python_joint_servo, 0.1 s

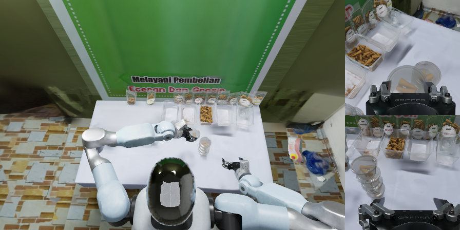R joints -30 -16 -48 138 86 4 30, 340 -333 228, 69 7 -72, 11 -99 0, 97. L joints -21 -59 64 -104 -89 40 -17, 480 -117 252, 30 -57 -77, -88 -47 -1, 63. Camera -86 -18 1441, 51 3 -86, 3 -100 -2
right.servo_j([-0.526, -0.278, -0.843, 2.416, 1.496, 0.070, 0.521])
right.gripper.move(0.097)
left.servo_j([-0.360, -1.025, 1.125, -1.809, -1.554, 0.705, -0.289])
left.gripper.move(0.063)

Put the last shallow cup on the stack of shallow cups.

right.gripper.move(0.098)
left.servo_j([-0.359, -1.027, 1.126, -1.808, -1.555, 0.704, -0.289])
left.gripper.move(0.057)
